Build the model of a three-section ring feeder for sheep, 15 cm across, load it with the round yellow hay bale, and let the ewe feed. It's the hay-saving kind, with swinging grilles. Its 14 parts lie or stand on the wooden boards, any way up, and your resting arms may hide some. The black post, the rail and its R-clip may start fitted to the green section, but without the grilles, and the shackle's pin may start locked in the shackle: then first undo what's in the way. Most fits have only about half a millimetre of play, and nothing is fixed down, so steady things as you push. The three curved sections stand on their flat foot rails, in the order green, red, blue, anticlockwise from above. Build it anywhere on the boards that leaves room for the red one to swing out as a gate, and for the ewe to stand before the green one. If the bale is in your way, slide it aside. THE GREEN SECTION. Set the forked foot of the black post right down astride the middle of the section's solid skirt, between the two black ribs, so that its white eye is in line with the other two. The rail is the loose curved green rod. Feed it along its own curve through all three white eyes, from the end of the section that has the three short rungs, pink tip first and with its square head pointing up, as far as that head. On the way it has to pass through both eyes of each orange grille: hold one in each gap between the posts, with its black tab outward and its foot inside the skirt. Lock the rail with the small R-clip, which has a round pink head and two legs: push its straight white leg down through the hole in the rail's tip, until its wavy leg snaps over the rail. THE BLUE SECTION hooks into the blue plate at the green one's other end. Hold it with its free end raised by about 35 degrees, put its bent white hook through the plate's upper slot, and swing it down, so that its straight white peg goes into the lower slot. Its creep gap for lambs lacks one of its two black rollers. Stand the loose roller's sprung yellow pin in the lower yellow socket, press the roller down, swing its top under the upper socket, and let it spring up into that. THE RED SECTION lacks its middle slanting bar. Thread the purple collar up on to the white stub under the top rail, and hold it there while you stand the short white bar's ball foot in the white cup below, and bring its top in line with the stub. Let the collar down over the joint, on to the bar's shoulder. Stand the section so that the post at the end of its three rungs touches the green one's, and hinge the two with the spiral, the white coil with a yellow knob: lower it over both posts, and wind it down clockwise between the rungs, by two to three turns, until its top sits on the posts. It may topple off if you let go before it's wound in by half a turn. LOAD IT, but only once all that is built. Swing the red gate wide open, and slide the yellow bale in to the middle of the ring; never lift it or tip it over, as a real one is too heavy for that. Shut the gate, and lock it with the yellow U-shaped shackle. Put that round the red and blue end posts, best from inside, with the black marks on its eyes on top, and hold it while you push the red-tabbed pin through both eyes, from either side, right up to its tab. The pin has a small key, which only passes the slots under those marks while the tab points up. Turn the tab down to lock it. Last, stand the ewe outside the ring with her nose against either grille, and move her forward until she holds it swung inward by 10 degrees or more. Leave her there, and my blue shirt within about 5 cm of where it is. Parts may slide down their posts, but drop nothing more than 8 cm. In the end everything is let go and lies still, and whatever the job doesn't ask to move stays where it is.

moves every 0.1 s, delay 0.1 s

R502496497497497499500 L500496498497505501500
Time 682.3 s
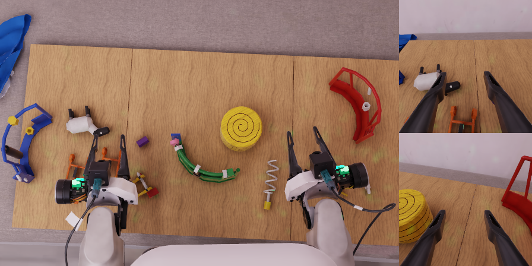C579 R544736298481522596598498520042e553715215 L462739295500524597600502500043e463715212

R504491494493493497500 L500491495494509502500
R506488493493492496500 L499489494494510503500
R504493496496496498500 L499494496497506501500
R504493496496496498500e515497498 L498494496497506501500
R505491493493493497500e519496498 L499491495494509502500
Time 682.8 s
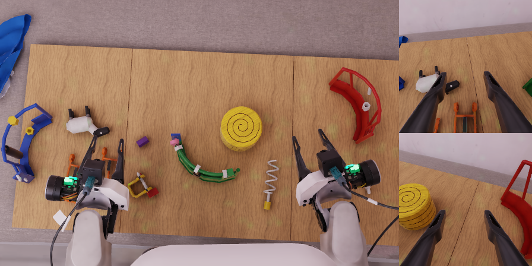C579 R546732295473532591595497530042e557715213 L462736293512531594599504486043e459714210

R506489492493492496500 L498489494494510503500
R504493496496495498500 L499493496497506502500e486496498
R504493496496495498500 L499494496496506502500e486496499
R505490494493493497500 L500492495494510502500
R506488493493492497500 L498489494494511502500
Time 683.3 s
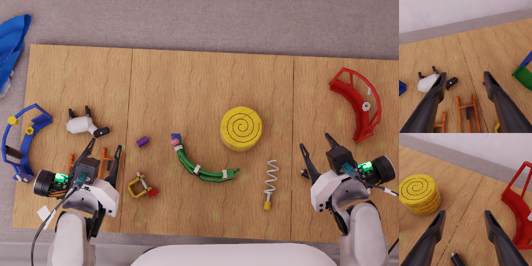C579 R548728292464544582591497541042e564713213 L462732290525541588596505471043e452712209

R504492497497496498500 L498493497496506502500
R504492497496496498500 L499493497496506502500
R505490494493493497500 L500490495495509502500
R506488494494492496500 L498488495495510503500
R504492497497495497500 L498492497497506502500
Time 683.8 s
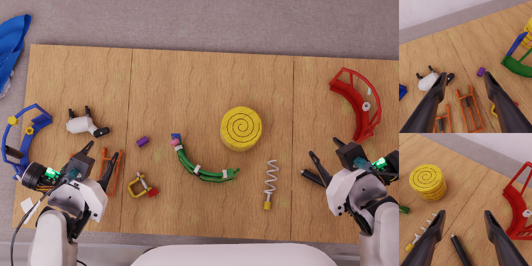C579 R551724289457555572585498552042e571711215 L462728287537550578590504456043e446710210

R504492496496495498500 L499492497497507502500
R505490494494493498500 L500490495495509502500
R506488494493492496500e522487507 L498488496494510502500
R504492496496496497500e517490505 L498493498497507502500
R501497499 L499495499499503502500e487492503
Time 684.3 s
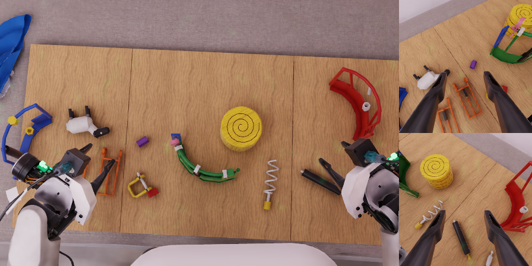C579 R553719286453563561579500561042e578708217 L462724285546558567582502443043e440707212

L500496499498502501500e488491502
L500497498498504501500
L500497499499503500500
L499497499499503500500
L499497499498503501500
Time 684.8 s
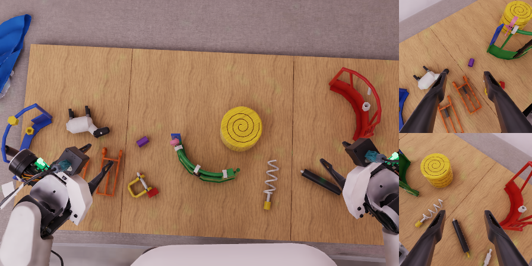C579 R553719286453564561579500561042e579707217 L462722284549560563579501438043e436704213

L499497499498503501500
L500496499499503501500e491492503
L500496499499503501500e490491502
L500497498499503501500
L500497498498503501500
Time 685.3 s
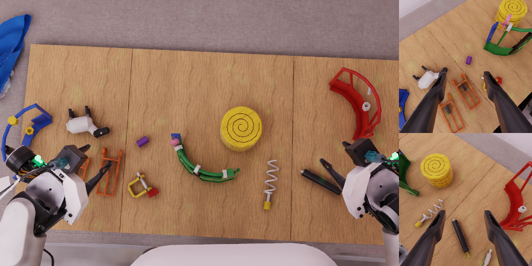C579 R553719286453564561579500561042e579707217 L461720283551563559576500435043e432701214

Re505497500 L500497499
Re505497500 L500498500
hold
hold
hold
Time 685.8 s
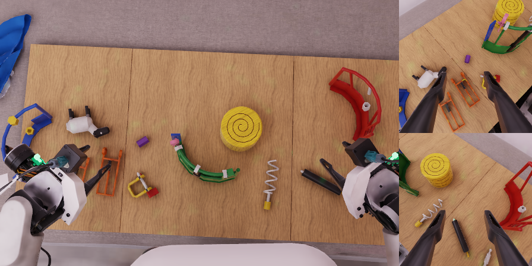C579 R553719286453564561579500561042e580706217 L461720283552564557574499433043e431700215

hold
R506498499501502501500 L494498499501498499500
R512497498502504501500 L489497497502496499500
R515496497502505501500 L486497496502495499500
R514496497502504501500 L486496496502495499500
R514496497502504500500 L486496497502495499500
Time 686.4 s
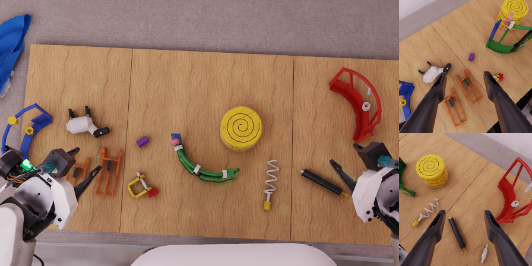C579 R557718285455561565582500557042e581705214 L457718282549562561578500437043e431699212

R514497497502505500500 L487496497502495499500e494491491
R511497498502504501500 L489497497501496499500e493491493
R511497498502504501500 L489498497501497499500
R513497497502505501500 L487497497502496498500
R514497497502505501500 L486497496502495498500
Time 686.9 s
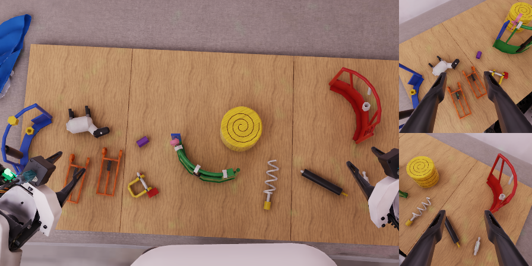C579 R564716284460558570586499551042e581704211 L451716280546559566582500443043e429696208

R514496497502505501500 L486497496502494499500
R513497497502505501500 L487497496502494499500
R512498497502504501500 L488497497502495499500e497492492
R511498498502504501500e505494494 L489497497502496499500e495491494
R508499499501503501500e505494496 L493499498
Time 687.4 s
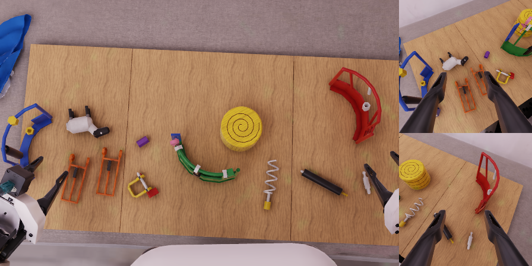C579 R570714283464554576590498544042e581703207 L444715278541555573587501450043e429695203

R507499499500502500500 L493499499500498499500
R508499499501503501500 L492498498501497499500
R509499498501503501500 L492498498501497499500
R508499498501503501500 L493499498501497499500
R508499499 L493498498501497499500
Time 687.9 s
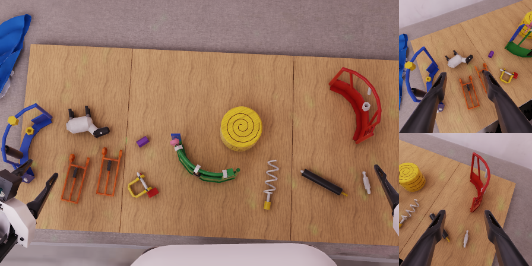C579 R574713282467553578592499539042e582702205 L441714278539554575589500454043e428693201

R507500499500502500500 L493499498e497493497
R506499499500503500500 L494499499501498499500e496492497
R506499499 L495499499
R505499499501502501500 L495499499501498500500
R505500499 L495499499
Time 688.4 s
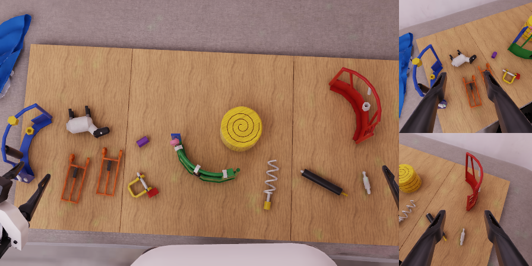C579 R577712281469552580593499536042e582701204 L438713277537552577590500457043e428691200

R504500499e504495497 L496500499500498500500
R504500499500502500500e505494497 L496499499
R504500499 L496499499501498499500
R503500500501501500500 L496500499
R504499500 L496500499e497493498
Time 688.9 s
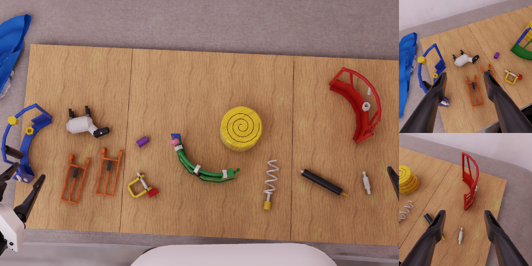C579 R579712281471551581594499534042e583700203 L436712276535551578591500459043e428691199

R505500499500502501500 L496499499e496492498
R504500499 L496500498500498500500
R504500499 L496499499
R504500499500502500500 L497499499
R504500499 L497499499501499500500
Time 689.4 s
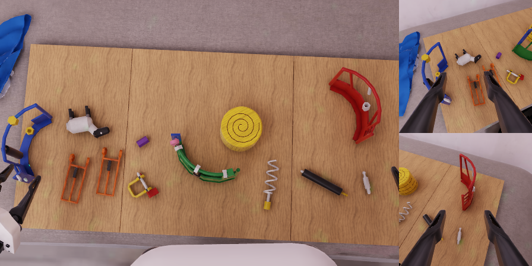C579 R580711281472550582595500533042e583700203 L435712276534550579592500461043e427689198

R503500500 L497500499
L498500500
Le497495500
Le497495500
hold
